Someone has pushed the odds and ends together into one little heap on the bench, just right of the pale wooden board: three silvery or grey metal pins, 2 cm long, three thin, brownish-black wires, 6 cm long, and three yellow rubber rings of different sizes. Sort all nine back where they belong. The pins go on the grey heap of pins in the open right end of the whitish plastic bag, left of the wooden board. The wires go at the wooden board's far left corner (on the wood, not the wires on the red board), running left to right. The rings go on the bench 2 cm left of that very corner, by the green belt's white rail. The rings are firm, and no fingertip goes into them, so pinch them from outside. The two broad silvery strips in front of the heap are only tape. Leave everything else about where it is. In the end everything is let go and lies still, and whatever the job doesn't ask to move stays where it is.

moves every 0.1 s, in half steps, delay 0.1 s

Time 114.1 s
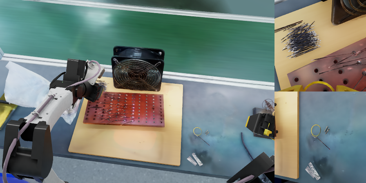C556 R598689340460575553584553489094 L458715396523579556590505456025

L465546547490492499500
L455550562490488499500
L469548540490492499500
L477552543490492499500
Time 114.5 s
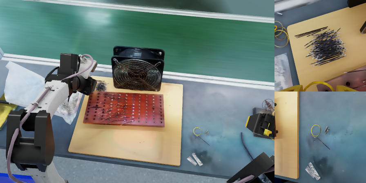C556 R598689340460575553584553489094 L451716405521579558592505461025

L481552555492492499500
L480556563492490499500
L476564563488486499500
L478566567488484497500
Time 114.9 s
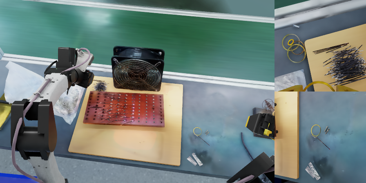C556 R598689340460575553584553489094 L448718415519578560593505464025

L480562553488486499500
L476568551486484500500
L475568559488482499500
L479566543488484499500
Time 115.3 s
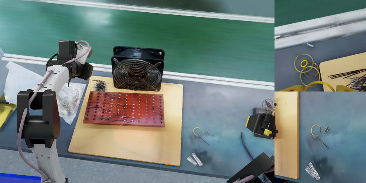C556 R598689340460575553584553489094 L446719427517576562595505469025

L478578533484484500500
L480580531484484500500
L481578528484486500500
L485588510480488500500
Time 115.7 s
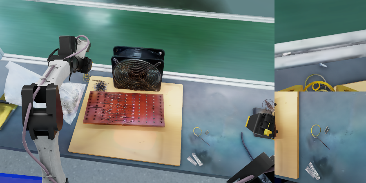C556 R598689340460575553584553489094 L444723435515576563596503473025

L488590499478490501500
L491590495478492501500
L491584491480494500500
L493580489482494502500
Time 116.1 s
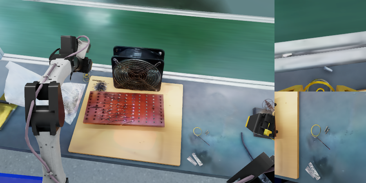C556 R598689340460575553584553489094 L443727436514579560597503475025

L492578487482494502500
L494580487482494502500
L494584487480494502500
L494584487480494500500
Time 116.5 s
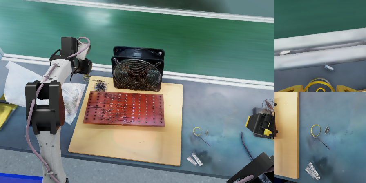C556 R598689340460575553584553489094 L443730436514580559597502475025

L494578487482494500500
L496568486484494502500
L494564487484494502500
L494562487484494502500
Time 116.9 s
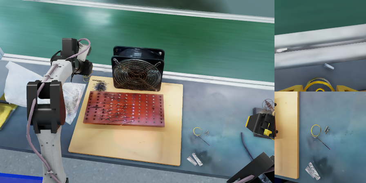C556 R598689340460575553584553489094 L443732436514581558597502475025

L494562487484494502500
L494562487484494502514
L496556486486496502510
L499534490492498501505
L501512496
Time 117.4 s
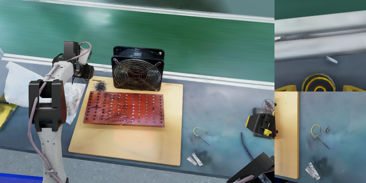C556 R598689340460575553584553489094 L442739434512584553597501477036

L501504496
L501502496
L501504496
L501504496
L501504496
L500504496
L500504496
L500504496
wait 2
